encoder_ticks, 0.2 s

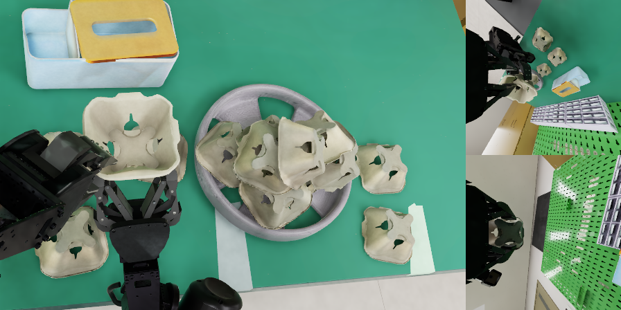R joints -10 -1 47 -65 -142 39 61, 437 68 263, 70 16 70, -3 98 -20, 60. L joints -8 55 -15 -143 158 -12 69, 392 121 302, 43 -56 -71, 58 -43 69, 32. Camera 149 203 887, 39 -35 -85, -13 -93 33
1931,2040,2580,1306,434,2492,2742,60,1957,2676,1878,424,3841,1906,2833,32

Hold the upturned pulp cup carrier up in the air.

1931,2040,2580,1306,434,2492,2742,47,1934,2657,1834,446,3816,1912,2829,0
